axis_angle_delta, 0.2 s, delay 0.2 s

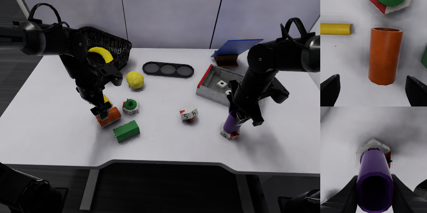R 242 -189 89, 2 -2 -100, -96 -28 -2, 34. L 271 234 73, 4 4 -100, -76 -65 -5, 76. Camera -93 16 536, 63 4 -77, 5 -100 -1

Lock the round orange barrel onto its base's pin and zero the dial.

right position: 0.0 0.0 0.0; rotation: -0.43 0.72 0.55 0.2; gripper: 0.0
left position: -0.5 -1.1 0.3; rotation: -0.52 0.80 -0.28 3.3; gripper: 7.6
